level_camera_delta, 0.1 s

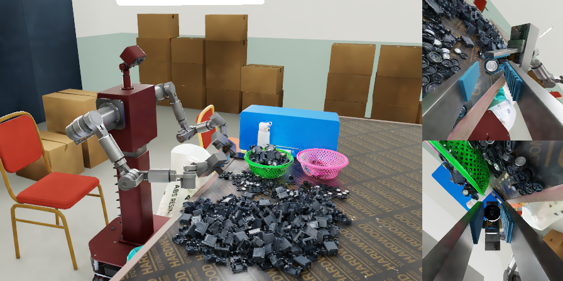R 64 752 1730, 53 27 80, -68 70 21, 23. L 68 744 1768, -1 28 -96, -73 -65 -18, 36. Camera 863, 0 34 94, 100 0 0

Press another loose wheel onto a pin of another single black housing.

R500500500500500500477 L501501491501500500501
